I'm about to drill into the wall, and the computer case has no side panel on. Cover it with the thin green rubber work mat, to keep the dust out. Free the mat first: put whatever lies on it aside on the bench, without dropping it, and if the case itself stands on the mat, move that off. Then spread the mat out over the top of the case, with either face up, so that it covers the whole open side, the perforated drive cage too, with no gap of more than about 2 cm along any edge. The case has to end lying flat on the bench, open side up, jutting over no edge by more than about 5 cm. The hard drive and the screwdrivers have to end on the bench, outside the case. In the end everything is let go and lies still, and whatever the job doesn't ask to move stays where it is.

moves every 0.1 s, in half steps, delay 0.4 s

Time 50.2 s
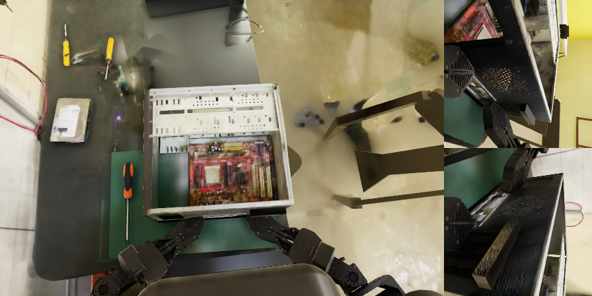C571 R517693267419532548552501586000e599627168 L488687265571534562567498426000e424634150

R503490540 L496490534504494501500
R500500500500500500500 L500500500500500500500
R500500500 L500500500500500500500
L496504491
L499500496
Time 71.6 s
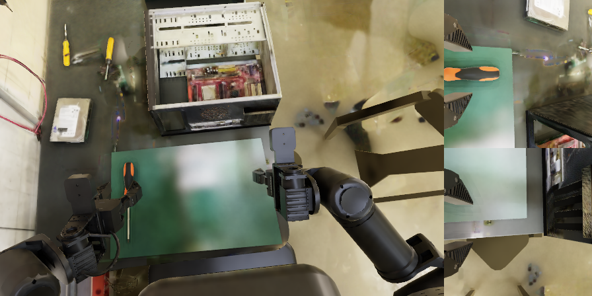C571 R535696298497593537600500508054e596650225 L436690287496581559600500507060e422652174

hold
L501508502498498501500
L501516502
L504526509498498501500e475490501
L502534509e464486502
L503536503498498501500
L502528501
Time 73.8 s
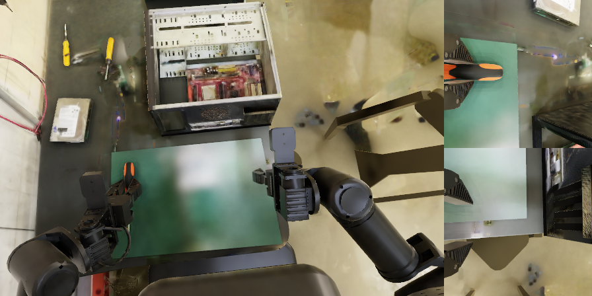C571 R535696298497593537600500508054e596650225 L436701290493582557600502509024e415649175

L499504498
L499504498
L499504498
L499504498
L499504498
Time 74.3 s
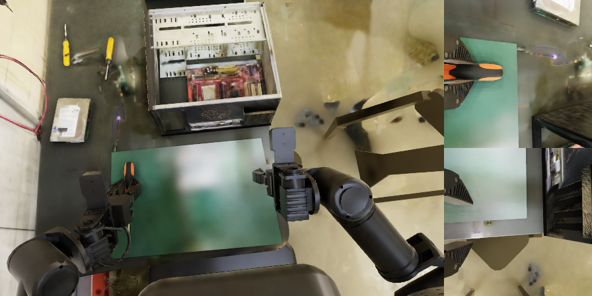C571 R535696298497593537600500508054e596650225 L436701290493581558600502509024e416649175

L499504498
L499504498
L499490498
L499476498
L474458495500494500490
L445446495502488501490
L424464491503482503490
L421486486503482503490e481472465
L431498480502484501490e477468462
L429500478500484500490
L426498477499482502490
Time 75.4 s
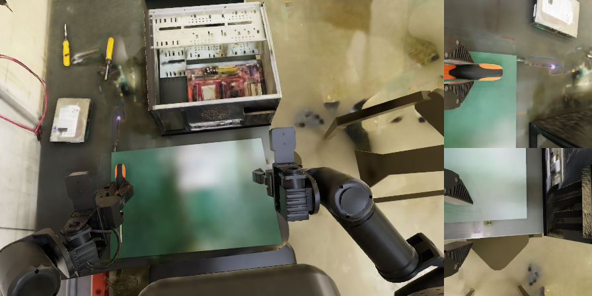C571 R535696298497593537600500508054e596650225 L428693287489582556599502516024e417649173

L427496479499482502490
L431500480500484500490
L433502481500486500490
L438504483500486500490
L456502487500490500490
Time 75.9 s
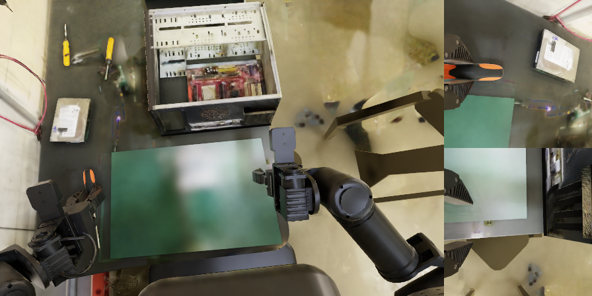C571 R535696298497593537600500508054e596650225 L409693282480582554595502531024e415644166

L475514493500494500490
L488522497
L495524496
L497520497
L496516499
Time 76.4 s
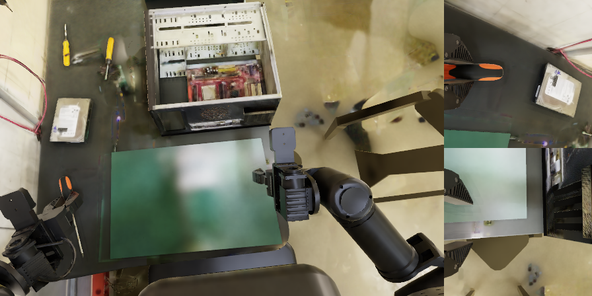C571 R535696298497593537600500508054e596650225 L398695279476582552592503539024e415642163

L498514499
L498514499500498500490
L496514499e508504500
L498510499
L499504502500498500524
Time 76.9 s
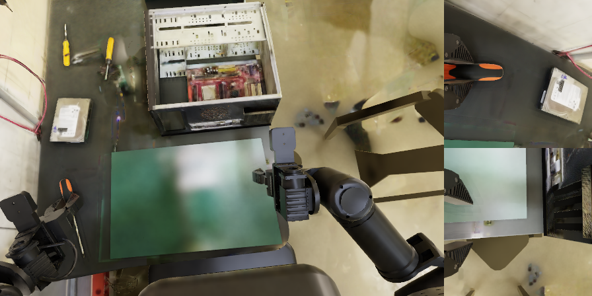C571 R535696298497593537600500508054e596650225 L397699278476582552592502539024e415641162

L499504502500500500524
L500502500500500500521
L498500501500500500510
hold
hold
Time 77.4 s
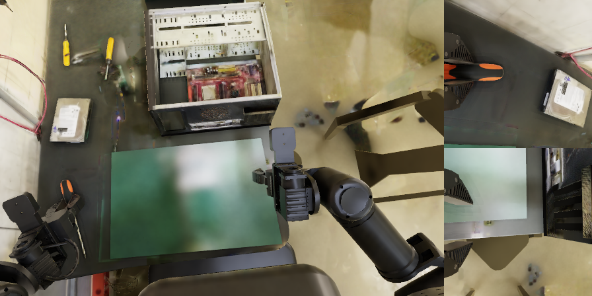C571 R535696298497593537600500508054e596650225 L397702278475582552592503540038e416642162

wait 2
L501482496
L505468491
L526448497502506501500
L548442501502514501500
L559466519502518501507
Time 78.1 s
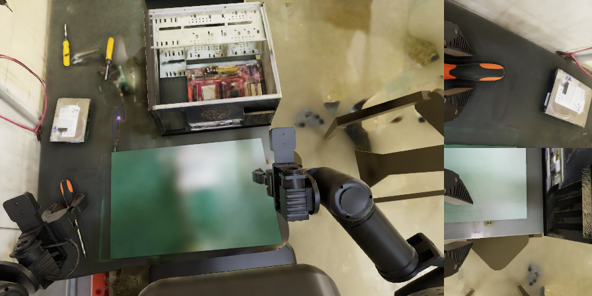C571 R535696298497593537600500508054e596650225 L397701278476582551592502540047e416642162

L562494532502518501507
L565510533501520498506
L548508522501514498500
L537506517497512497500
L537506517495512496500
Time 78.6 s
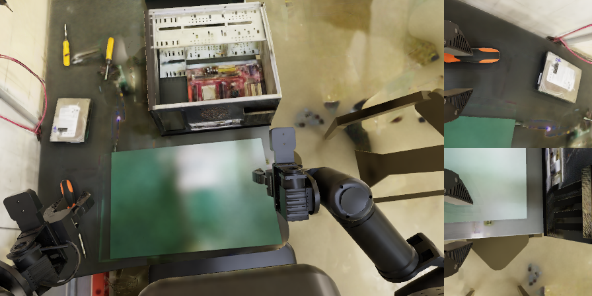C571 R535696298497593537600500508054e596650225 L408692280482582554596502529052e415642164

L530504519498510499500
L527504516498508499500e473496521
L522504510496508499500e470492518
L516504509498506499500
L515504506498504499500
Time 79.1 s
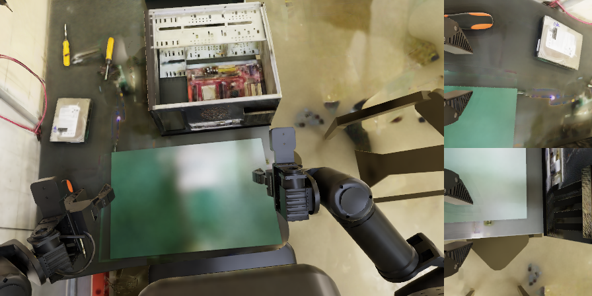C571 R535696298497593537600500508054e596650225 L419694285490583554598500518054e411645171

L513504506498504499500
L512502508498504499500e478492512
L513504506498504499500e476490512
L509504505
L506502502
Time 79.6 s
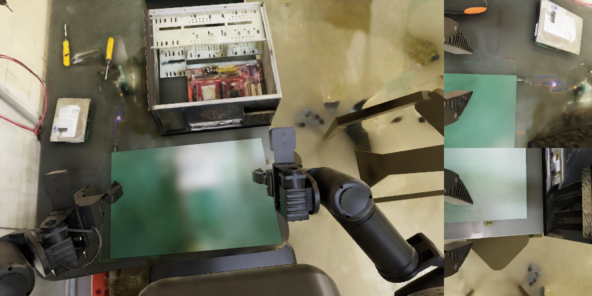C571 R535696298497593537600500508054e596650225 L423695287493584553599500513054e408645175

hold
hold
hold
R499502502 L502504501
R498506501 L502508501
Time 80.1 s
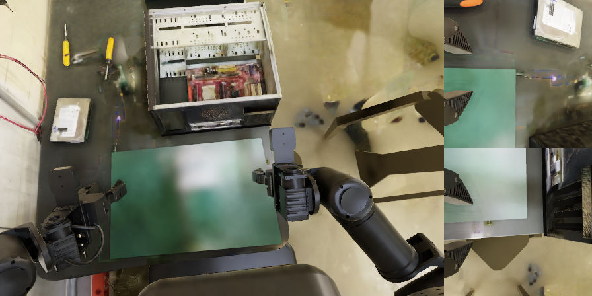C571 R535696298497593537600500508054e597650225 L424695288494585552599500512054e405644177

R498514501 L500516500
R498520501e518490511 L500520500
R498520499e521488514 L501522496
R501516502 L503518497
R499516502 L503518497
R499516502 L501516498
R501508498500500500484 L501510496498500499485
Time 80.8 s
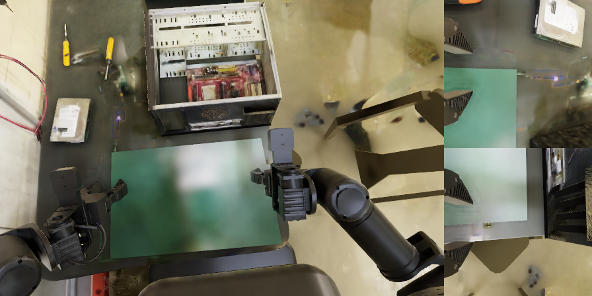C571 R534699298497593538600500508054e598649226 L424699289493585553599500512054e405644177

R499502496500500500484e512492508 L502502494500500500485
R501498496500500500468e516490511 L502498494500500500468
R501496498500498500476 L502496494500502500475
R499496498500498500464 L501496498500500500464
R498498499500500500474 L501498498500500500474
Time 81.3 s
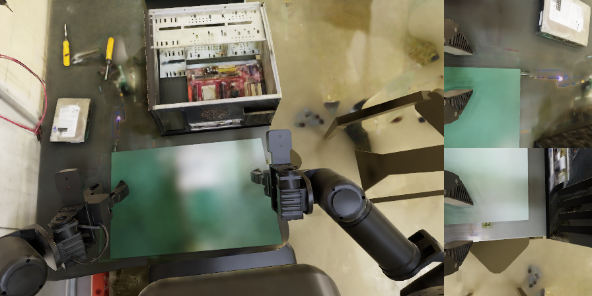C571 R534701298497593538600500507043e599648226 L424701288493585552599500512044e406644176

R500500500500500500486 L501498498500500500485
R502500501500500500491e506494508 L498498499500500500491
R502500501500500500491e506494508 L498498499500500500491
R502500501501500498491 L498500499500500500491
hold
